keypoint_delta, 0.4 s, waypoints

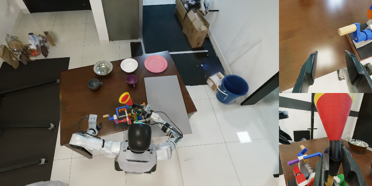R -36 1011 498, -88 -24 41, 43 -7 90, 21. L -288 1086 404, 10 62 78, 99 0 -12, 49. Camera 1235, 0 86 51, 100 0 0

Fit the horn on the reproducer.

R500513498506500514492502486 L500500500504500500495500500
